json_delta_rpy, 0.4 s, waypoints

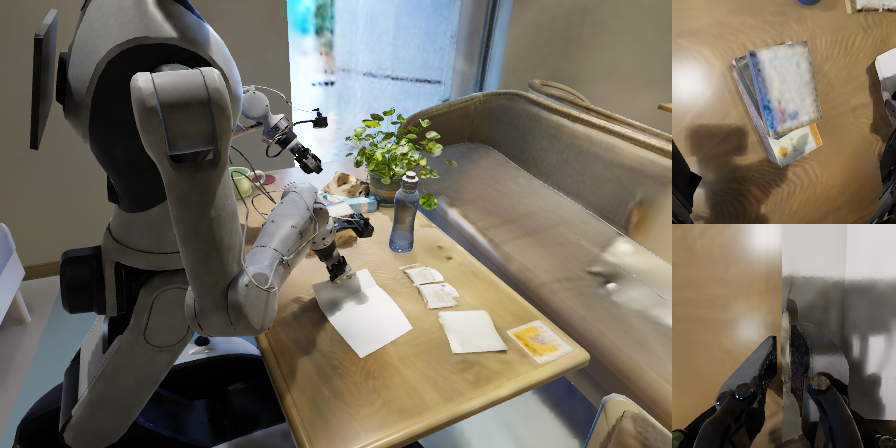R 317 -90 45, 41 13 -90, 7 -99 -11, 8. L 373 176 204, 58 -43 -69, -24 -90 36, 120. Camera -57 -898 720, 35 78 -51, 91 -41 0

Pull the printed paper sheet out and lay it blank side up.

{"right": {"position": {"x": 1.0, "y": 11.6, "z": -6.2}, "rotation": {"roll": -0.1, "pitch": -0.1, "yaw": 0.1}, "grip": 0.02}, "left": {"position": {"x": -0.4, "y": 0.7, "z": -0.6}, "rotation": {"roll": 0.1, "pitch": 0.1, "yaw": 0.1}}}
